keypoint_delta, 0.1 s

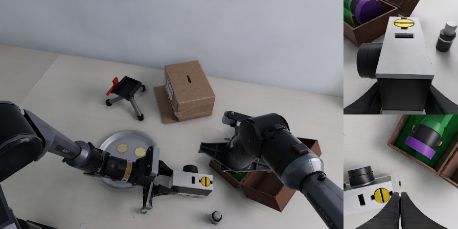R 138 534 247, -6 98 19, 96 11 -26, 1. L 4 639 239, 87 49 -4, -5 0 -100, 42. Camera 688, 0 80 60, 100 0 0

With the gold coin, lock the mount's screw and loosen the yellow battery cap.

R490511487490500487482501493 L500500500502500543498500458
